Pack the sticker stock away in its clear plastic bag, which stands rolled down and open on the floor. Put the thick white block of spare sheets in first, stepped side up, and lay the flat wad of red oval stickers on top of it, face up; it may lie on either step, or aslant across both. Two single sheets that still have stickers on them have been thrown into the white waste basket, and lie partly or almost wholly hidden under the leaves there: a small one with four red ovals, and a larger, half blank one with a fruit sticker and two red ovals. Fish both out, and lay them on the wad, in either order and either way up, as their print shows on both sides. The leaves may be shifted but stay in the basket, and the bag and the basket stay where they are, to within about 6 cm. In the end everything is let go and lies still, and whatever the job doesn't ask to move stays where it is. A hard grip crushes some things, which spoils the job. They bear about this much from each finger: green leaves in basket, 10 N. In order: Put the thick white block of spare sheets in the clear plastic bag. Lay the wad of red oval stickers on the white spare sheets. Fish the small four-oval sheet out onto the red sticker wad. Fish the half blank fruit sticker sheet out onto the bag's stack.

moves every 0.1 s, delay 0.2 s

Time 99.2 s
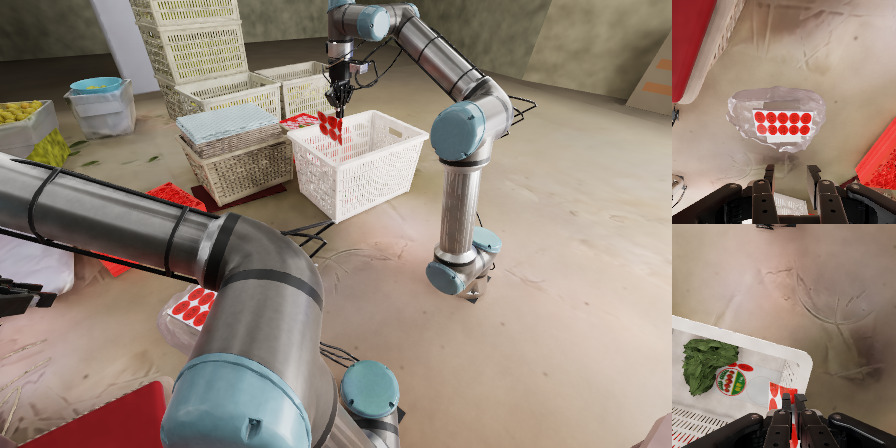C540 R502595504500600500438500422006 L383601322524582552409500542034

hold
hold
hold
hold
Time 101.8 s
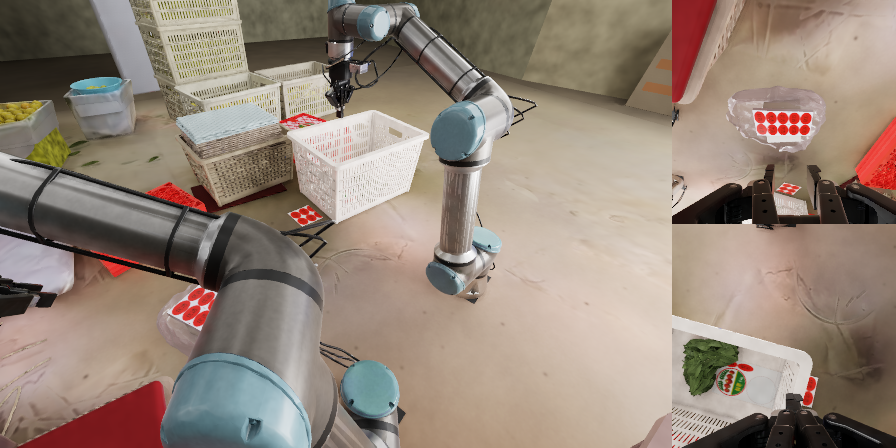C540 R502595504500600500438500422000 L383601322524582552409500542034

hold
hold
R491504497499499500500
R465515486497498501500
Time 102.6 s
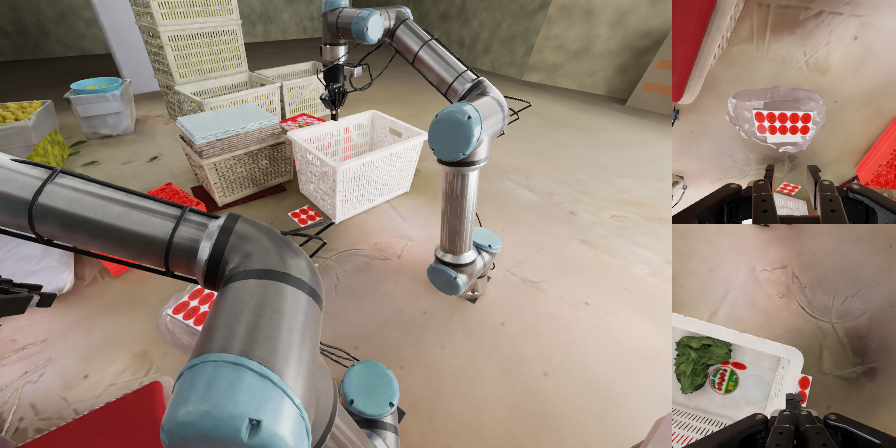C540 R495598501500600498439498421000 L383601322524582552409500542034

R404550428491494501500
R381570389488492500500
R410555410491493500500
R434542430493495500500
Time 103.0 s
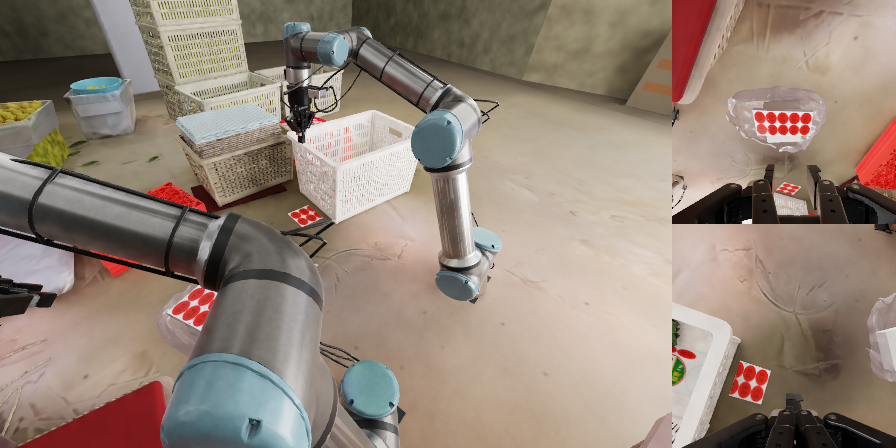C540 R467611483498599490444490417000 L383601322524582552409500542034

R418561392491493499500
R437549413493495499500
R417575359489492497500
R436561385491494497500
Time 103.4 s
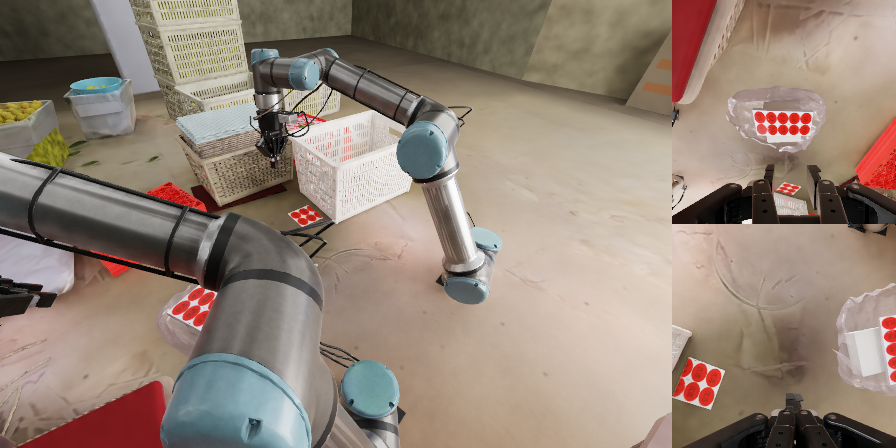C540 R447624462499598482449484415000 L383601322524582552409500542034

R454547411493495498500
R450564375491494496500
R464550402494495497500
R460571357491493494500
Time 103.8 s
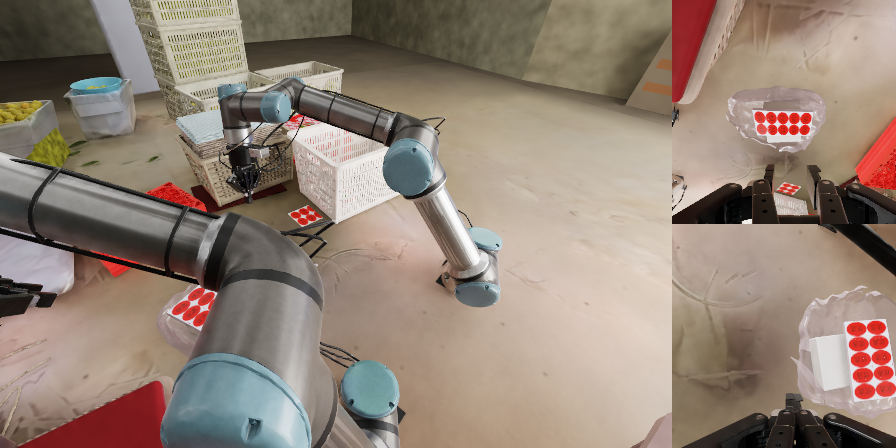C540 R431639434502597475453479414000 L383601322524582552409500542034

R471556387493495495500
R475568363492494494500
R484551396494495495500
R489554390495495495500
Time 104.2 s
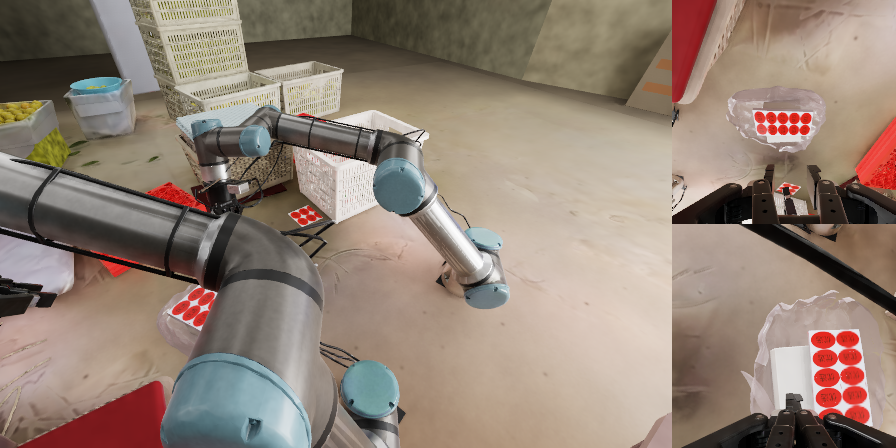C540 R422655402508595469457475413000 L383601322524582552409500542034

R494545408496496496500
R497534432497497497500
R498522456498498498500
R499512476
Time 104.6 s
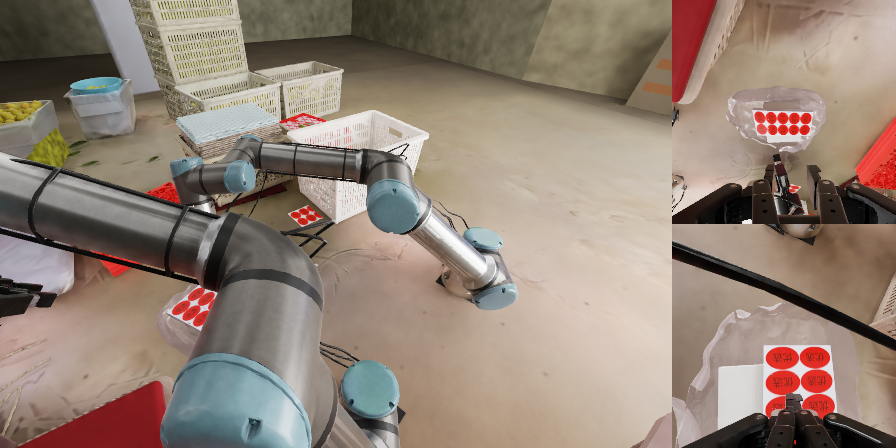C540 R419665380512593466459473413000 L383601322524582552409500542034

R499506488
R499503495
R499502498
hold
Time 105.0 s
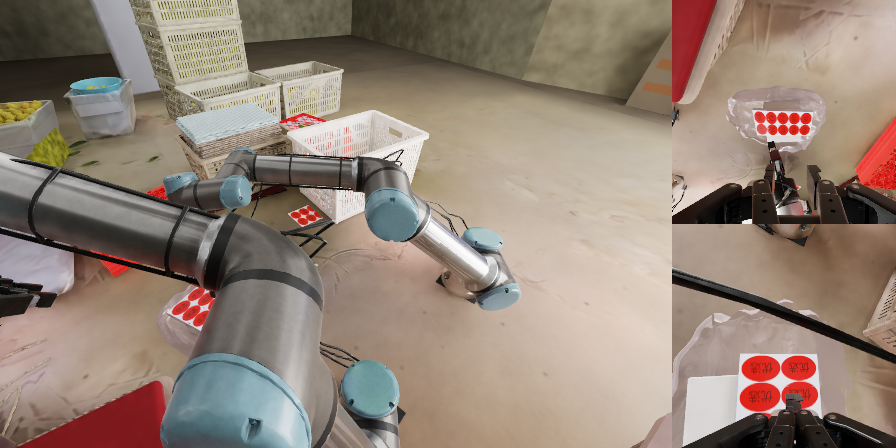C540 R419669372514593465460473413000 L383601322524582552409500542034

hold
hold
hold
hold
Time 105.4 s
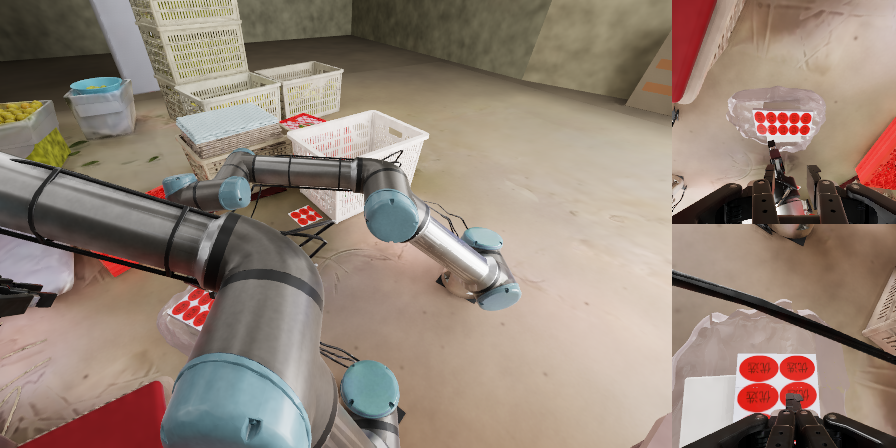C540 R419670371514592464460473413000 L383601322524582552409500542034

R509486518502493502522
R517473534504485505522
R524459551506478507540
R529449561507473509540
R532445567508470509540
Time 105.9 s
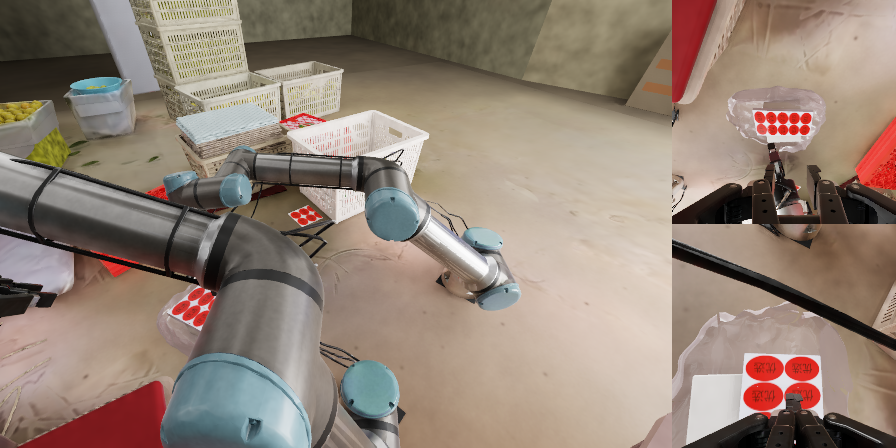C540 R420668374515593466465473410006 L383601322524582552409500542034

R526457552506477507540
R526456553507476507531
R527455555507476508540
R529450561507473509538
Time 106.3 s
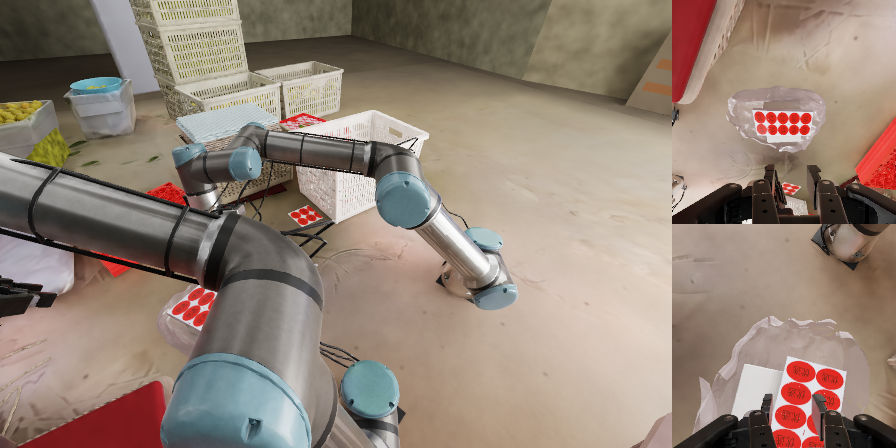C540 R427656389514596475487477404045 L383601322524582552409500542034

R524460549506479507527
R517471535504485505523
R511483520503491503511
R506491510501495501500
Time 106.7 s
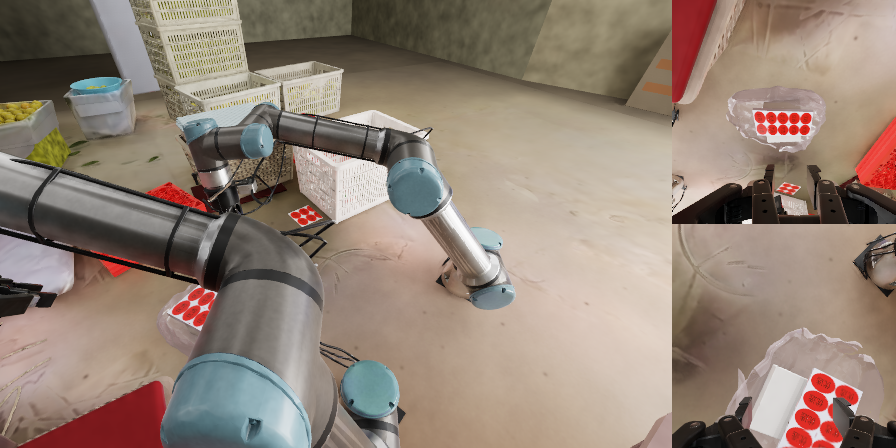C540 R433646402512598483508482402081 L383601322524582552409500542034

R503495505
R502497503
R501498501
R500498501
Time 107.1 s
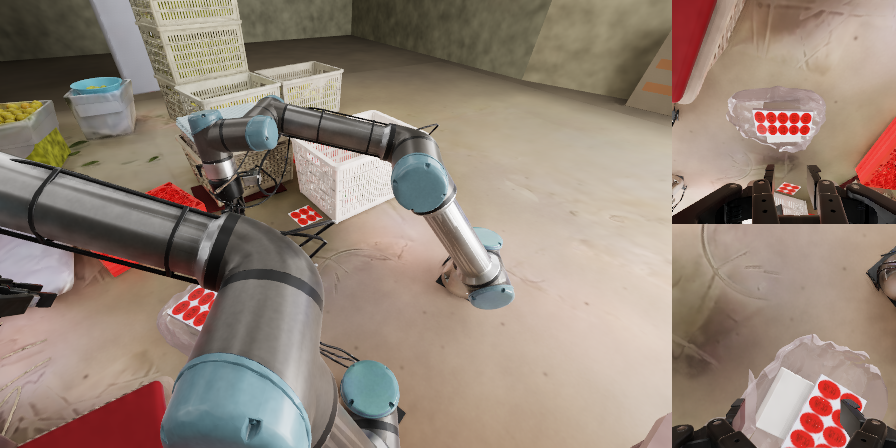C540 R435643405512598485514483402087 L383601322524582552409500542034

hold
hold
R499499504
R499498516500500501500
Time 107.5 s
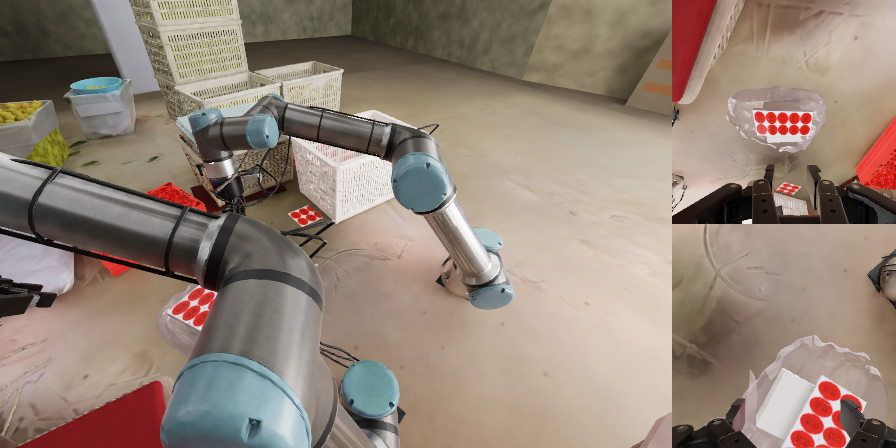C540 R435642406512598485515483403087 L383601322524582552409500542034

R499496535500498502500
R500493559501496503500
R502490585501494504500
R506487609501492505500
R512484630501491506500
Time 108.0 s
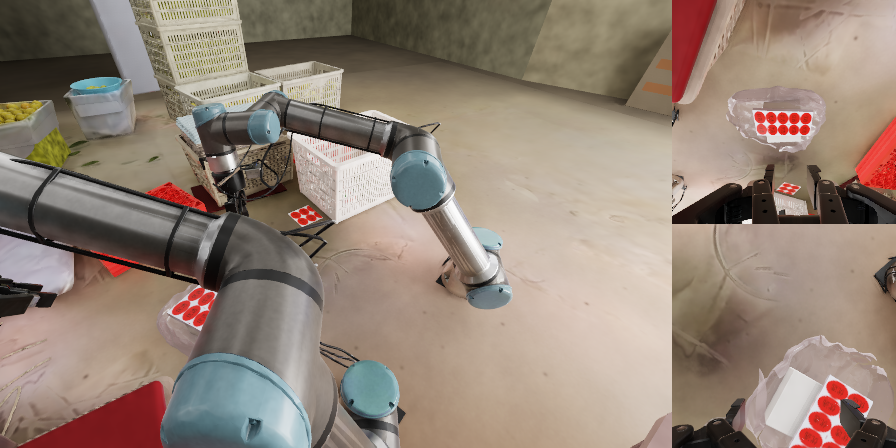C540 R435641413510598485516484403087 L383601322524582552409500542034

R512487606501492505500
R520485618501491505500
R529483630502490505500
R526487605502492504500
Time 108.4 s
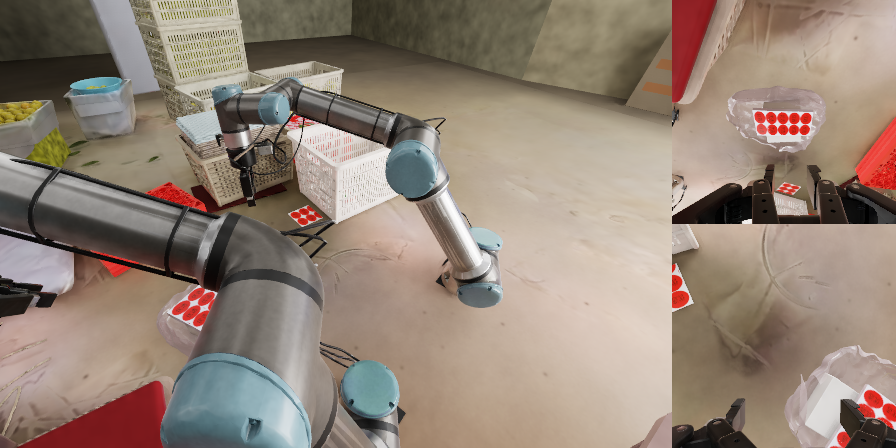C540 R437637443507599487524485404087 L383601322524582552409500542034

R537484622503491505500
R549481633503490505500
R541485608503492504500
R554484621503490504500
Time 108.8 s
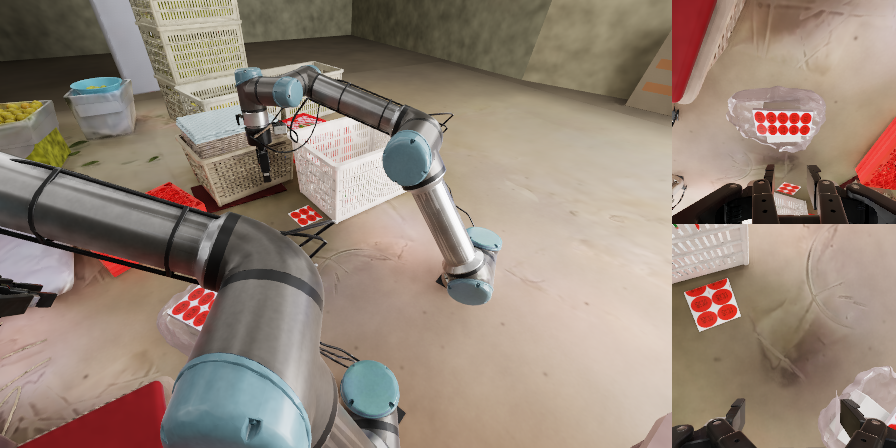C540 R443633469504599489531488406087 L383601322524582552409500542034

R567482627504489503500
R556486602503491502500
R569484610504490502500
R579482612504490502500
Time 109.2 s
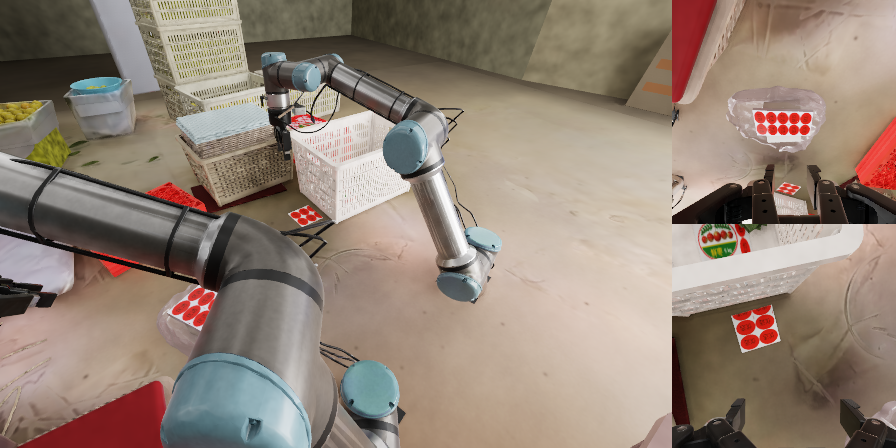C540 R455629498501600491539492408087 L383601322524582552409500542034

R565485588503492502500
R575484591504491501500
R581484589504491501500
R588484590504490500500
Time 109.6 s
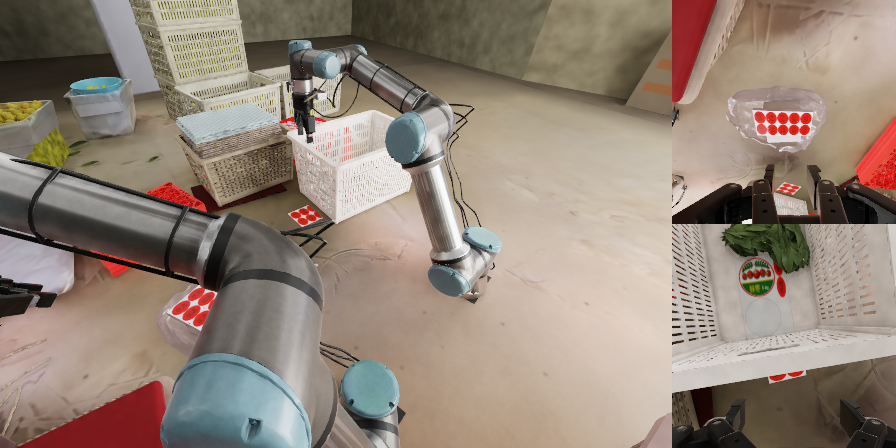C540 R471625524500600495546495411087 L383601322524582552409500542034

R590484585504491500500
R584486574503491500500
R571488559503493500500
R553492542502495499500
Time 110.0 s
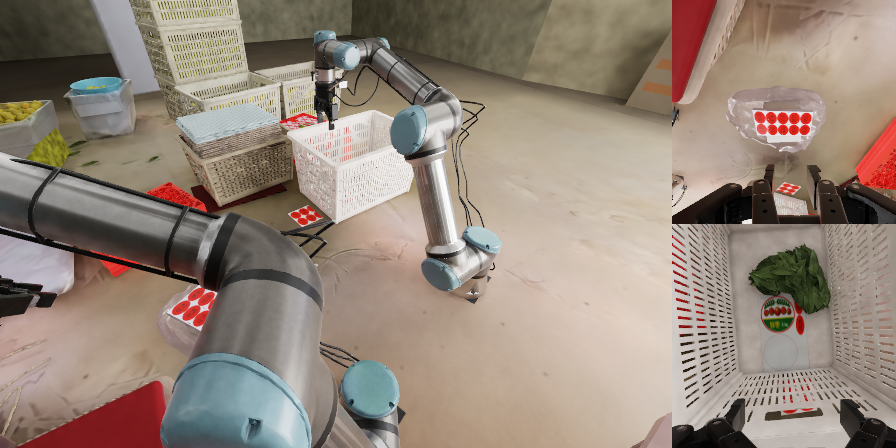C540 R491621545499600498553499415087 L383601322524582552409500542034

R534495526501497499500
R520498515
R510499507
R504500503
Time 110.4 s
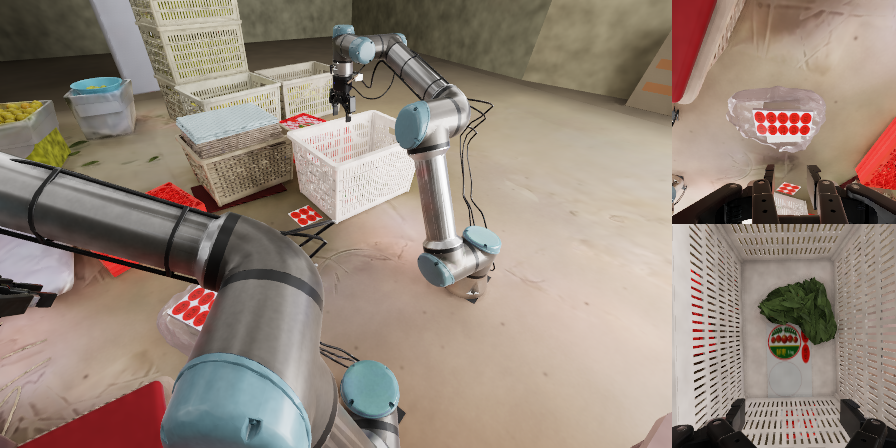C540 R506618557500600500557500418087 L383601322524582552409500542034

R502501502
hold
R500502501
R500502500
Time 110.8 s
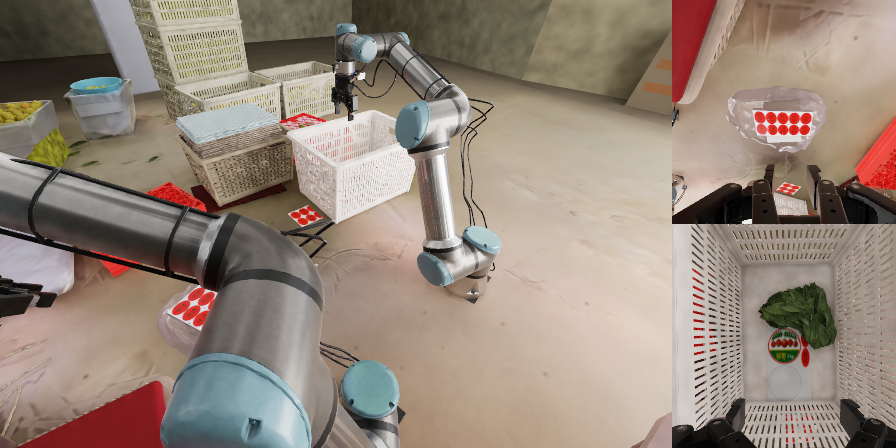C540 R507618558500600500557500418087 L383601322524582552409500542034

R499502500
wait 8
L499502504
L494508516498502500500
L488518535496504499500
L482531560493506499500
L478544587490509499500
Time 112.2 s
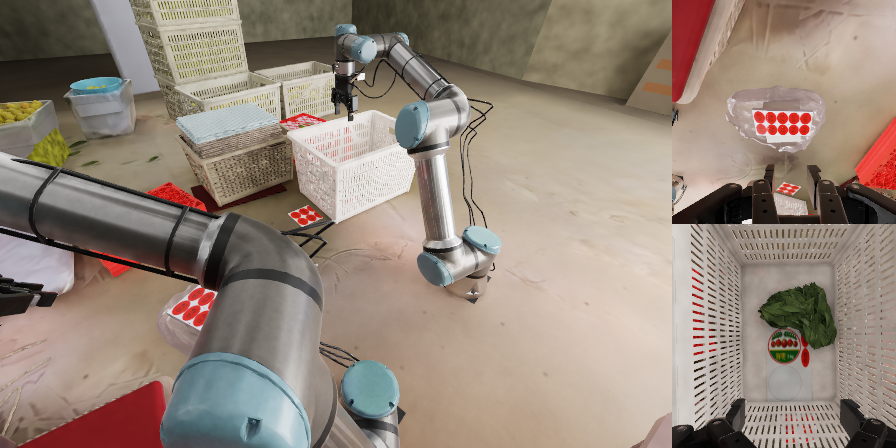C540 R507618558500600500557500418087 L383602323524582551410500543034

L478557615487511500500
L484547597490509500500
L489556618488510501500
L498564639487512503500
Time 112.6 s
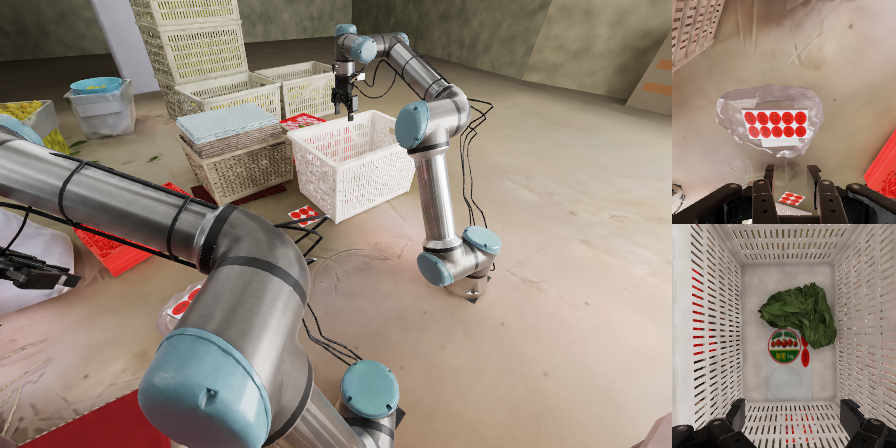C540 R507618558500600500557500418087 L378611342528586543413504548034

L501553615489510503500
L513563640488511505500
L513547606491508504500
L528559633490509506500
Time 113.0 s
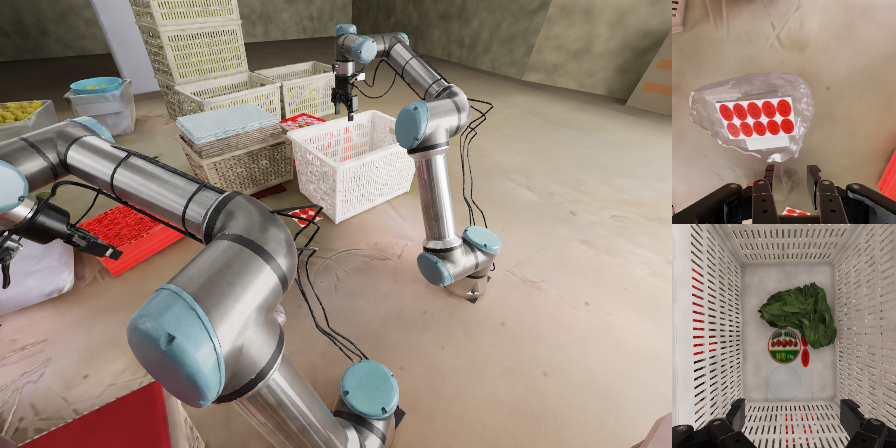C540 R507618558500600500557500418087 L376624371530590532417508555034

L524545602493507504500
L543558633491509507500
L536545602494507505500
L558558631493509508500
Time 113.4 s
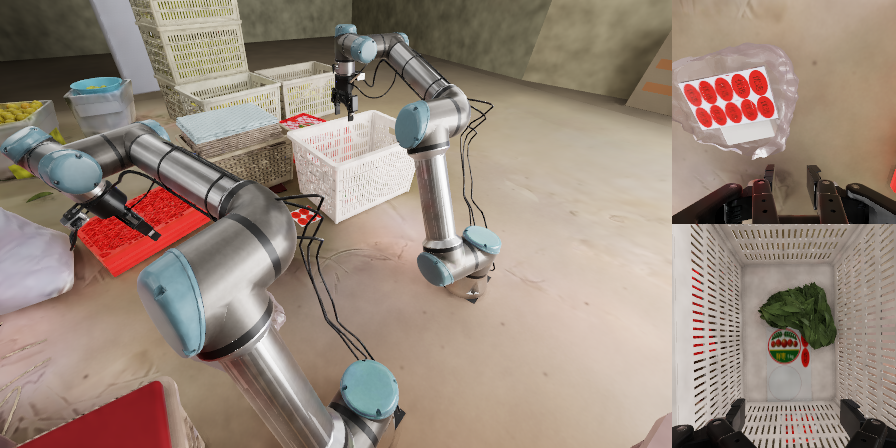C540 R507618558500600500557500418087 L380637399528593523421509561034

L548545601495507506500
L573557627494508509500
L559544597496506507500
L585556619496507509500
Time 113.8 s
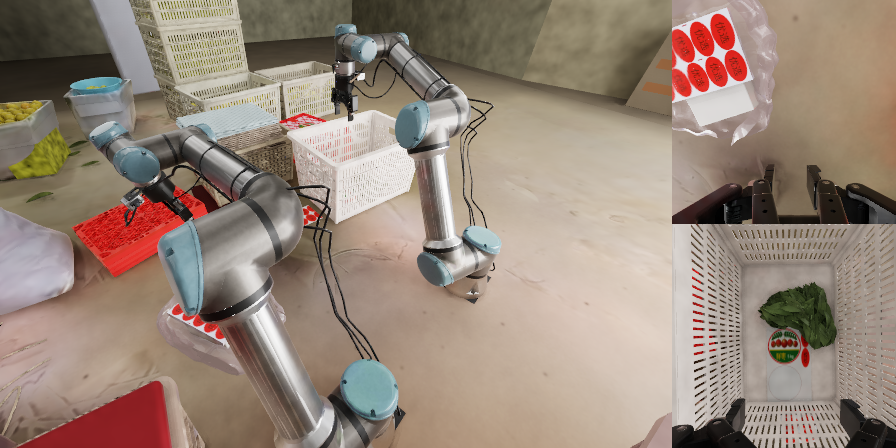C540 R507618558500600500557500418087 L391649428524596516425508565034

L568543590497506507500
L595553607498507509500
L575541581498505507500
L600549594499506508500
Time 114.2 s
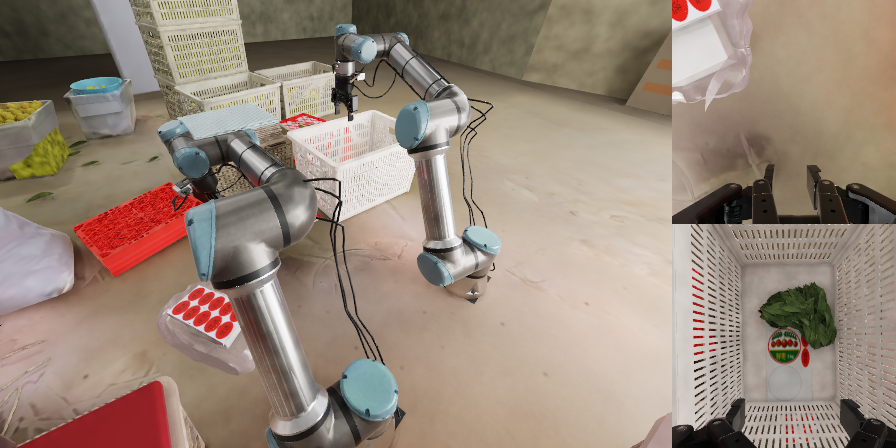C540 R507618558500600500557500418087 L410662456518598511428505570034

L579538570500505506500
L601545579500505507500
L579534558501504505500
L597540564501505506500
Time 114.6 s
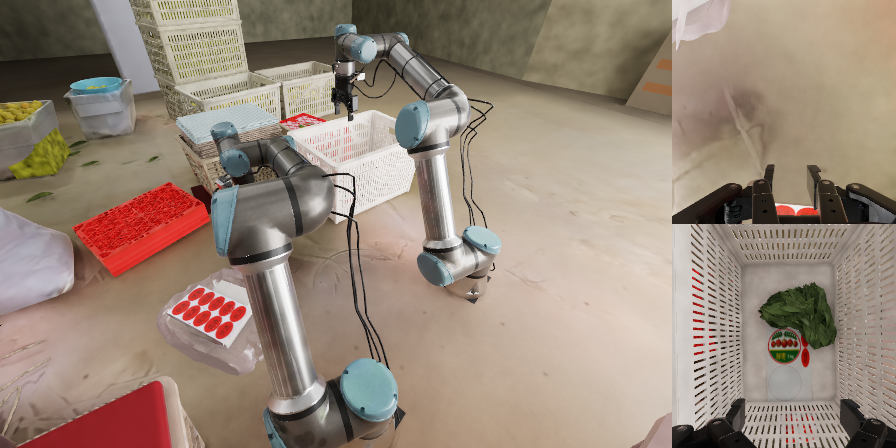C540 R507618558500600500557500418087 L428671475513599509431502572034

L607542564502505507500
L587534550502504506500
L589533546502504505500
L580529538502503505500
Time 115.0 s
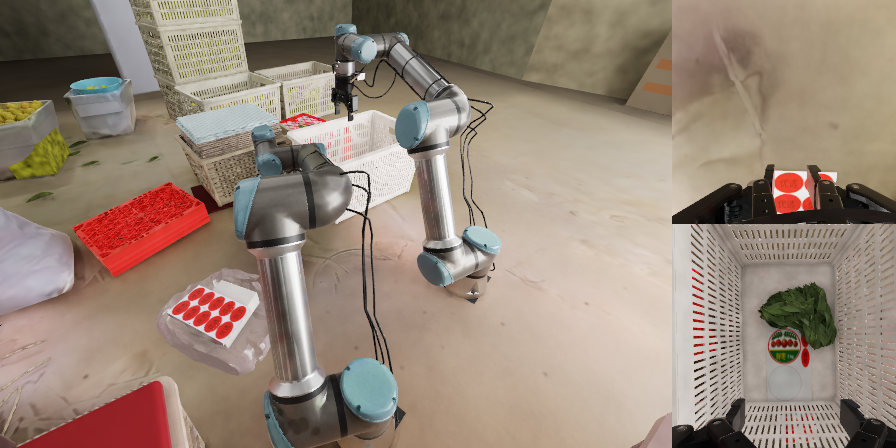C540 R507618558500600500557500418087 L454681493507599510435497576034

L565523529502503503500
L546517520501502502500
L528511511
L515507506
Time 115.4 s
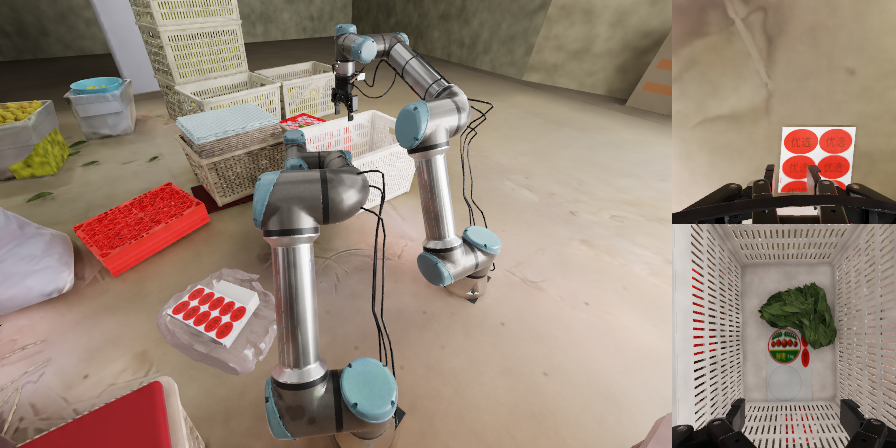C540 R507618558500600500557500418087 L469687500504599511436494577034

L508504502
L504503501
L502502500
L501502500
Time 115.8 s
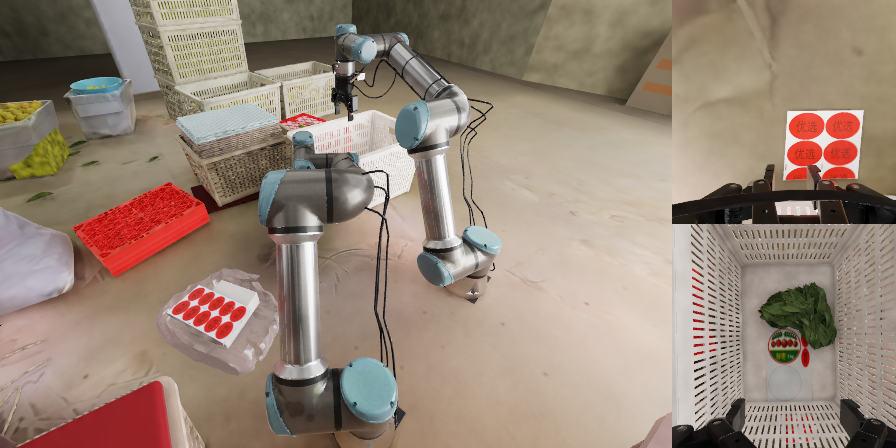C540 R507618558500600500557500418087 L474689503504599512437493577034

hold
hold
hold
hold
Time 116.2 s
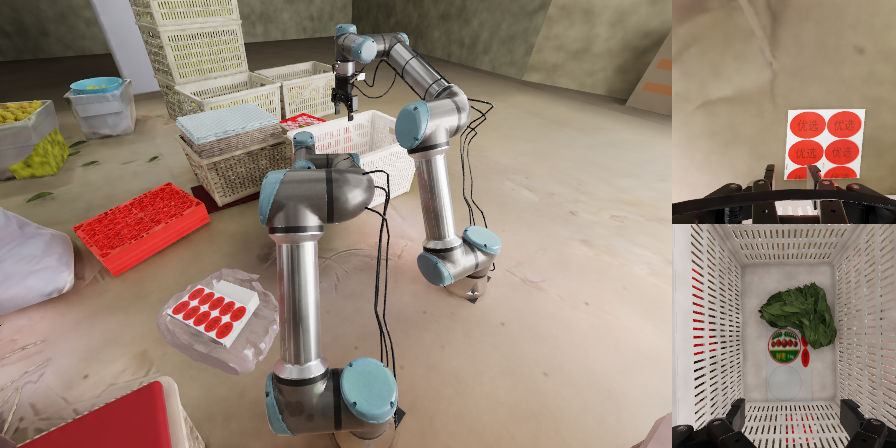C540 R507618558500600500557500418087 L475689503504599512437493577034

hold
L499521503501500501500
L499561507
L499582507502500502500
L499572506
L500552504
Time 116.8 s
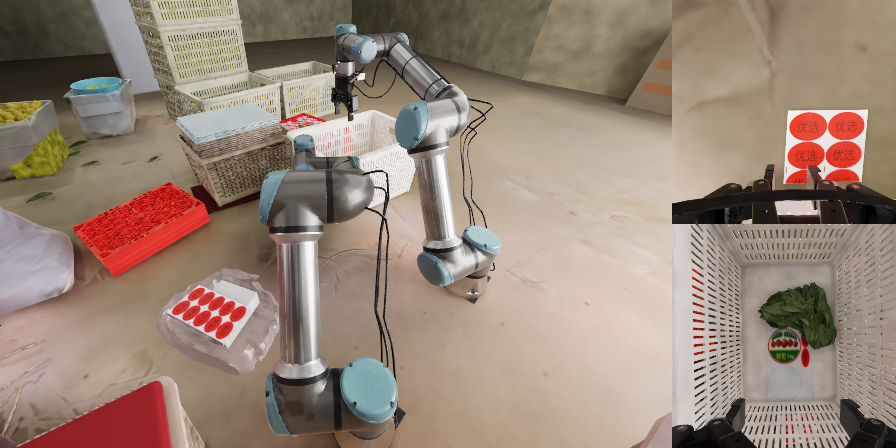C540 R507618558500600500557500418087 L475695503503599512437493577034

L500530502
L500515501
L500507500
L500503500
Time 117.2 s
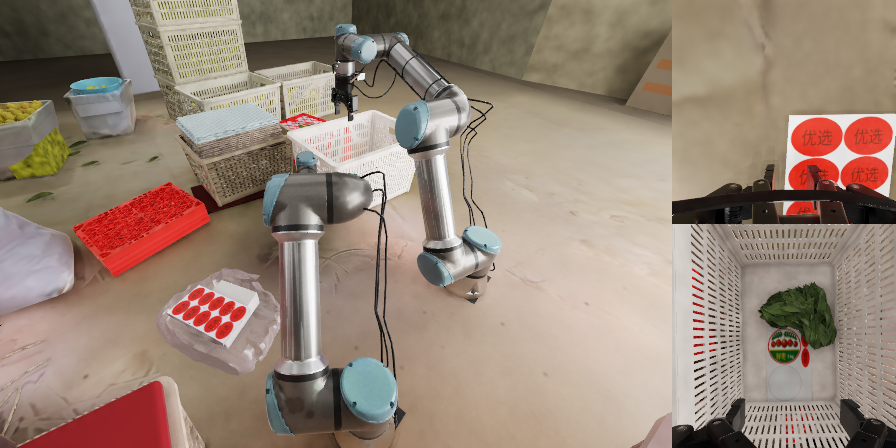C540 R507618558500600500557500418087 L474709504502599513437491577034

hold
hold
hold
hold
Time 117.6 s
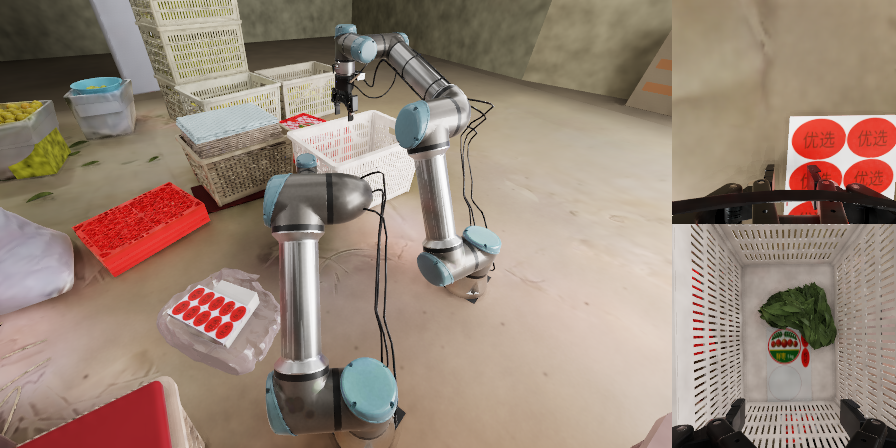C540 R507618558500600500557500418087 L474711504502599513437491577034

L500499500500500500466
L500499500500500500466
L500499500500500500466
hold
L500499500500500500481
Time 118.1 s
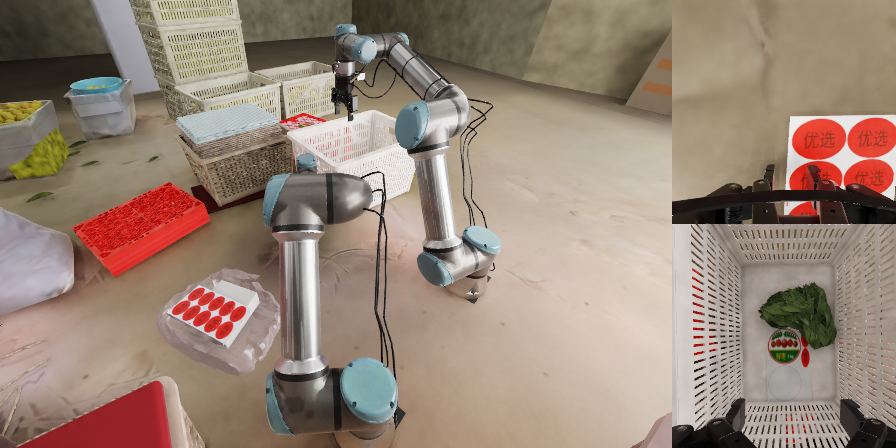C540 R507618558500600500557500418087 L474711504502599513437491577026

L500499500500500500492
L500499501500500500492
L500499501500500500492
hold
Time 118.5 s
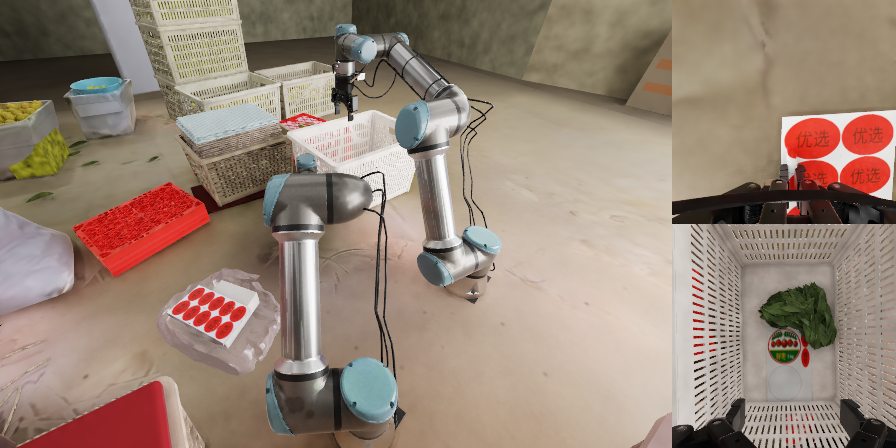C540 R507618558500600500557500418087 L474710504502599513437491577008

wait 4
L500502500
L500503500
L500503500
L500500500
hold
hold
hold
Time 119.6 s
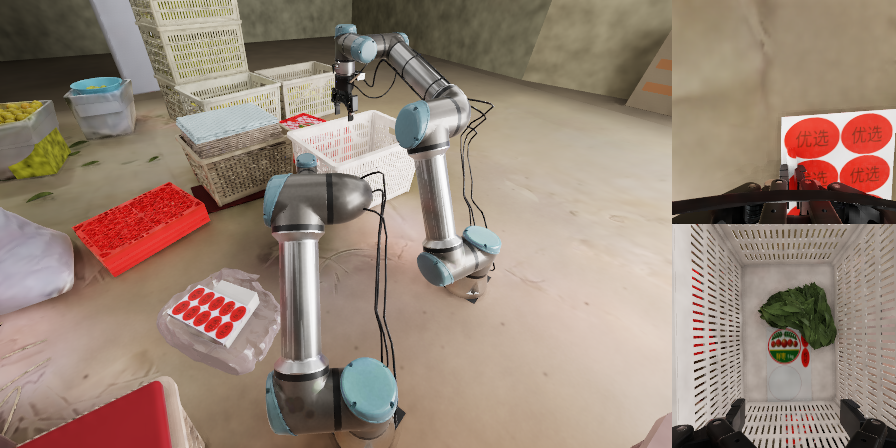C540 R507618558500600500557500418087 L474710505502599513437491577008

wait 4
L495488499
L491477498
L486464496
L482456494
L478446490
L475439487
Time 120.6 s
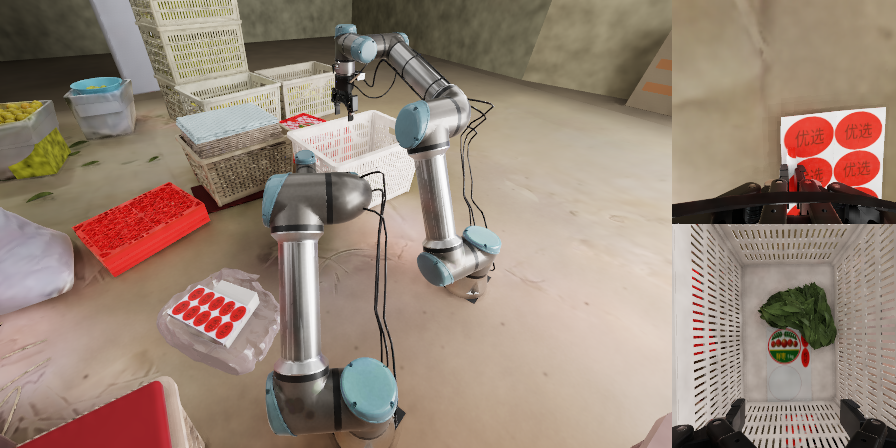C540 R507618558500600500557500418087 L472705504502599513437491577008

L472430480
L470424474500501500492
L470423465500505500492
L471424458499509500492
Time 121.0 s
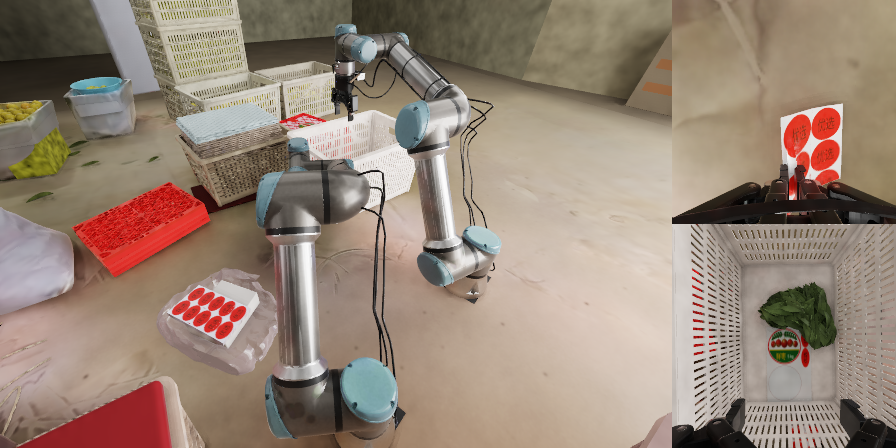C540 R507618558500600500557500418087 L467692501502599513437491577008

L479443465499508500492
L481448458499513499492
L483452452498517499492
L483452443497522499492
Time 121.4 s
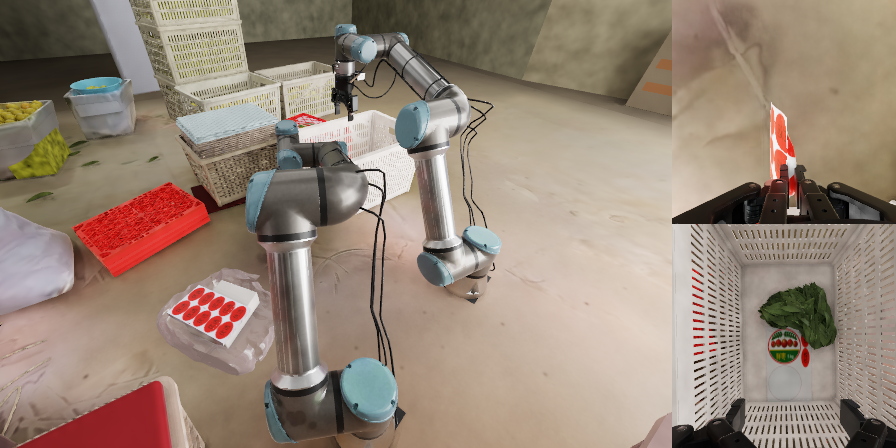C540 R507618558500600500557500418087 L461674493503599513442491581008

L483450437497525499492
L483449433497527499492
L483449431497527499492
L483448430497528499492
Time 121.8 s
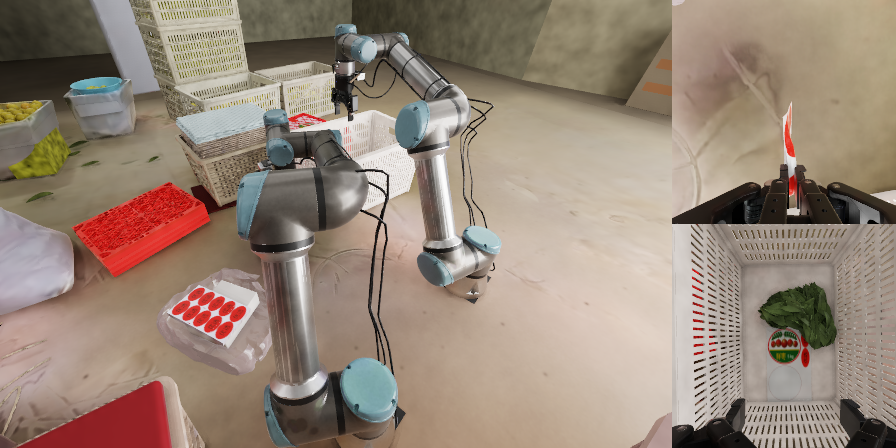C540 R507618558500600500557500418087 L457662480505599510456493589008

L483448429497528499492
L483448429497528499492
L483449429497528499492
L483449429497528498492
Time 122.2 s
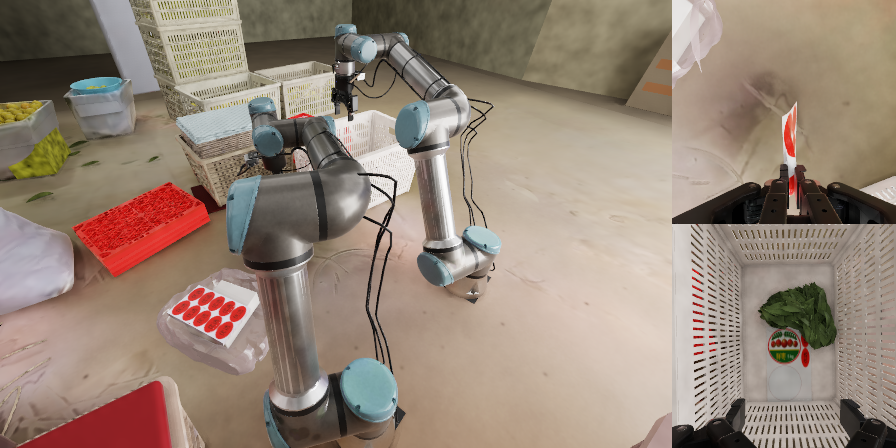C540 R507618558500600500557500418087 L453649464508600506477496597008

L483449429496529498492
L487461446497522499492
L491472463498515499492
L495484479499508500492
